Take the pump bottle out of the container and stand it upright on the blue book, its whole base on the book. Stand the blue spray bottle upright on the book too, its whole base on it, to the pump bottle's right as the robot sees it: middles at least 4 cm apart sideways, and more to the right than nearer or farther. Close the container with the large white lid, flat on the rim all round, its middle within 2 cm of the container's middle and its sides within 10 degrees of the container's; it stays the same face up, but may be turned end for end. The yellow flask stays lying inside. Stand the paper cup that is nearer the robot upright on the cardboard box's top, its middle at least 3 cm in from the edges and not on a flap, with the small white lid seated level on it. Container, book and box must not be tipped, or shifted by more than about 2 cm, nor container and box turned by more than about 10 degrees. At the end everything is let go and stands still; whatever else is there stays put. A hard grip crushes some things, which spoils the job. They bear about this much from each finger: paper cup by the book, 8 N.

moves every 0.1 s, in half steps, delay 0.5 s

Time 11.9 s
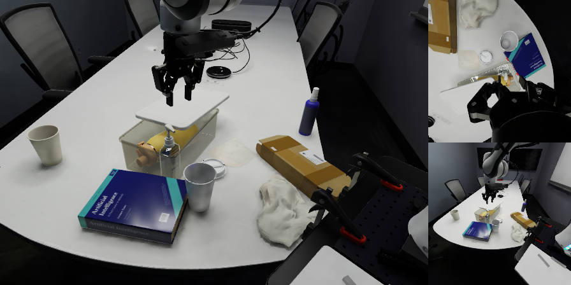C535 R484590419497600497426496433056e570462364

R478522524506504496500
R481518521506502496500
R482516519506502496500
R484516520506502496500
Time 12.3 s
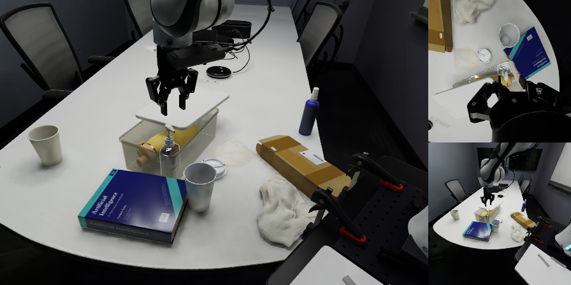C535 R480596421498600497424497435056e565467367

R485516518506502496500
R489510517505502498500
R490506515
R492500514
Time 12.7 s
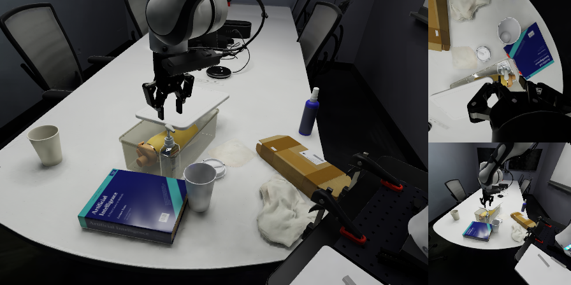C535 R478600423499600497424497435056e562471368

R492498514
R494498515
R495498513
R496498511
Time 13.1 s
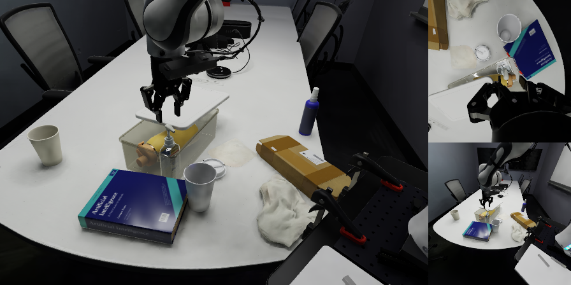C535 R477602423499600498424498436056e561472369

R496500505
hold
hold
hold
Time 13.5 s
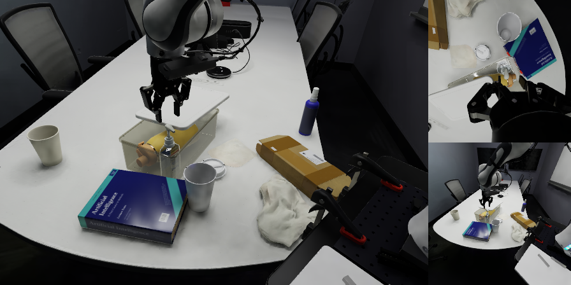C535 R477602424499600499423498436056e560473369

hold
hold
hold
hold
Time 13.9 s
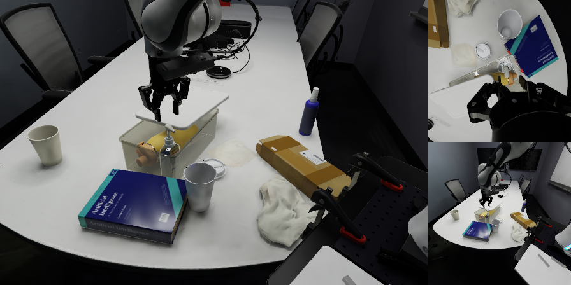C535 R476602425500600500423500436056e560474369

R502528501
R503558503
R502580505
R497572507
R493568508
R490556509
R490546509
R490540509
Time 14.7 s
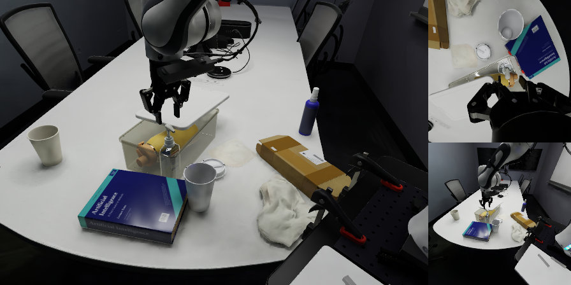C535 R477607424501600499423500436056e558476369

R491532507
R491528507
R493524506
R493522506
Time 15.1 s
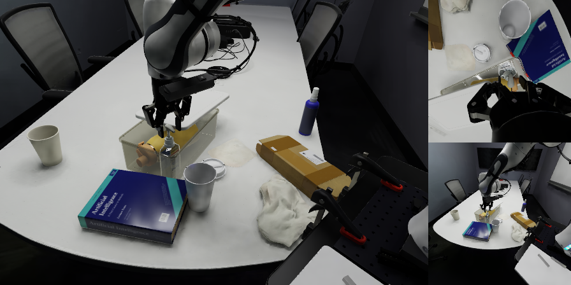C535 R477616425502600499423501436056e555481371

R493522506
R493522506
R493516506
R493510506
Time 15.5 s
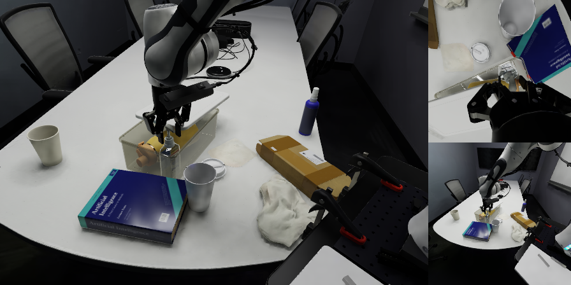C535 R477621425502600499423501436056e554484372

R493504506
R493502506
R496502505
hold
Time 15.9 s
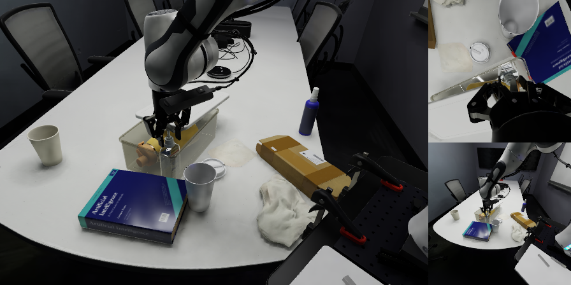C535 R477624425502600499423501436056e553486373

hold
hold
hold
hold
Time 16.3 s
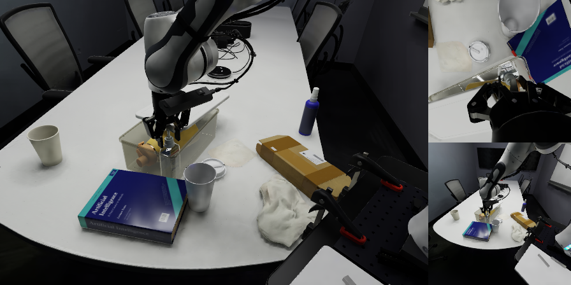C535 R476624425501600500423501436056e553487373

hold
R500498496
R500498496
R500498496
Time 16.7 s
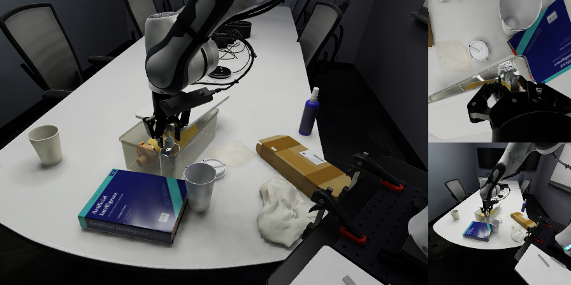C535 R476624426500600500423500436056e553487373

R500498496
R500498496
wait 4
R501498498498500499460
R501498498498500499460
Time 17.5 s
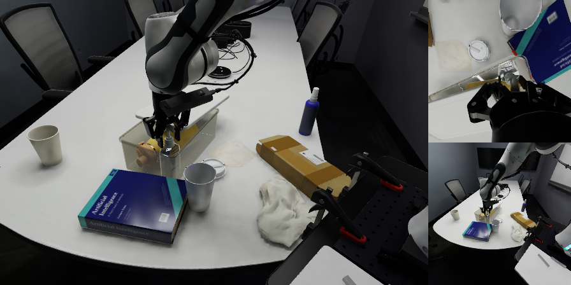C535 R476624426500600500423500436056e553487373

R501498498500500500460
R501498498500502500460
R501498498501500498468
R501498498501500498469
R501498498501500498469
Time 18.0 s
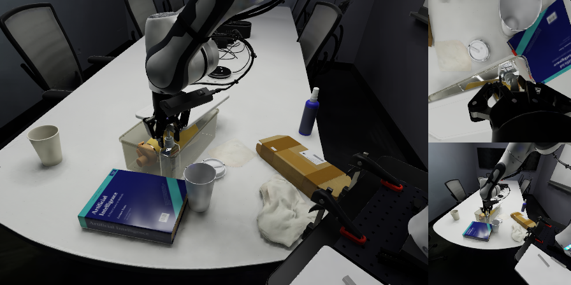C535 R476624426500600500423500436042e553487373

hold
hold
hold
hold
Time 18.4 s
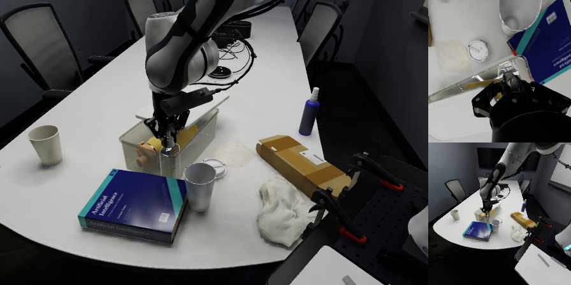C535 R476624426500600500423500436031e553486373

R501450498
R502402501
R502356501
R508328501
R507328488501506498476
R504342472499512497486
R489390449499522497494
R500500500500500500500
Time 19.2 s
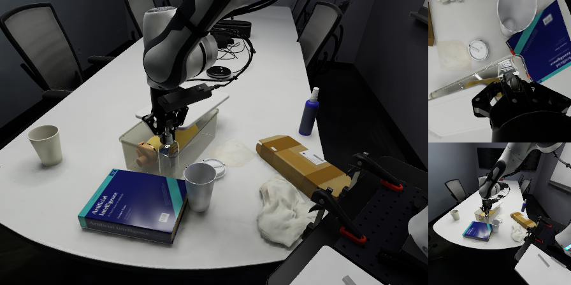C535 R474616426500600500424500436024e555482372

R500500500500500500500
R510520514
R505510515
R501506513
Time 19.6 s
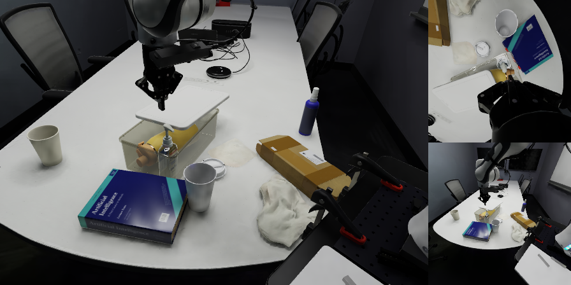C535 R471590424499600500421499438000e560472367

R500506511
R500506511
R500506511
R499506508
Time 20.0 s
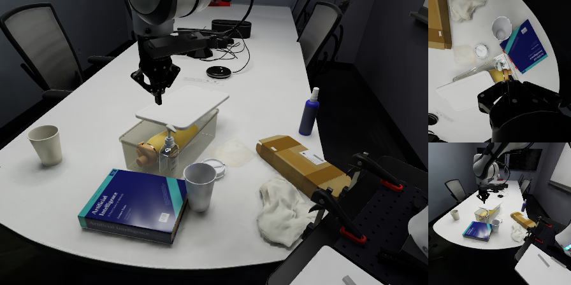C535 R471590422500600499421500438000e561470365

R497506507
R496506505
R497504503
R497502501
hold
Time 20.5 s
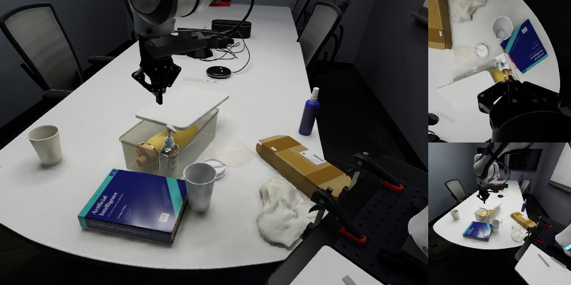C535 R472590423500600499421500438000e561470365

hold
hold
R507518505500502500540
R514534508500504500540
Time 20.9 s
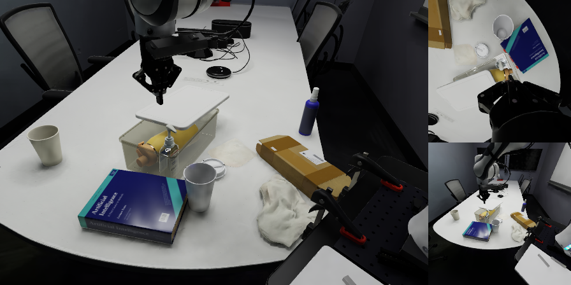C535 R472590424499600500421499438000e561470366

R519546511500504500540
R519538507500504500540
R519534505501504498533
R518526503501502498523
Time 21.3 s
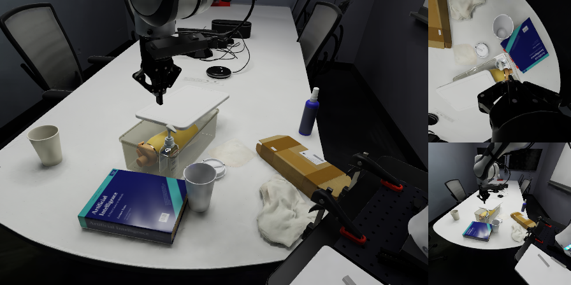C535 R472590424499600500421499438003e561471366

R517522500500502500513
R517520500
R517518500500502500500
R517518500
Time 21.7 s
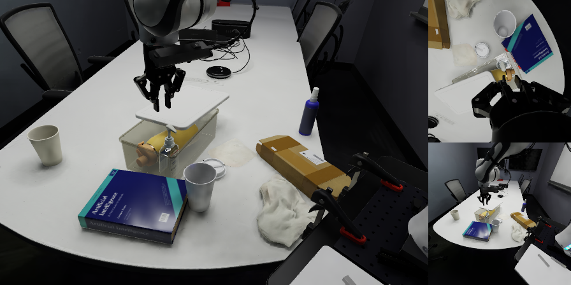C535 R473596426499600500420499440042e560472368

R517518500501502498500
R516516497
R514512497
R512506496
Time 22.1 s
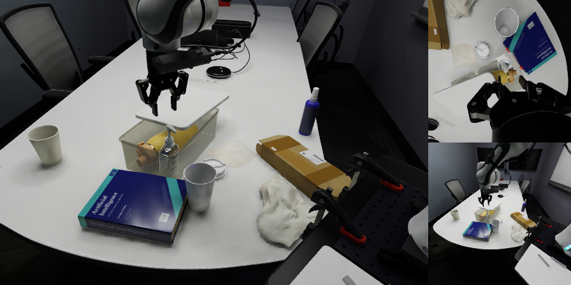C535 R475600427499600500420499440056e559474368

R510502495
R510500495
R508500495
R508500495
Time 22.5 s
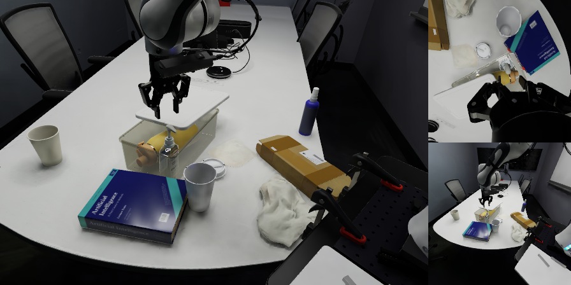C535 R476602427500600500419499441056e559474369

R508500495
R508498496
R506496496
R503494497
R503492497
